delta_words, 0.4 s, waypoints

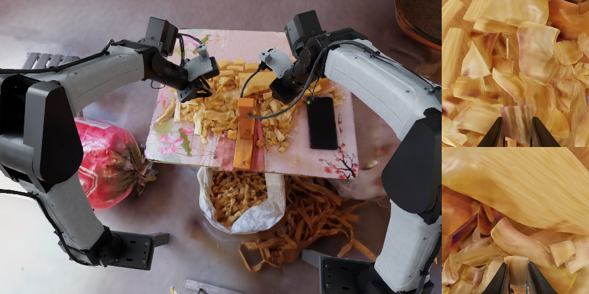R 132 557 351, -23 95 23, 72 1 70, 15. L -70 554 367, 62 77 14, 24 -1 -97, 21. Camera 611, -5 94 33, 100 5 0

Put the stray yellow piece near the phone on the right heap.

R away 2 tipaway 0 close 2 L near 1 tipaway 0 close 1
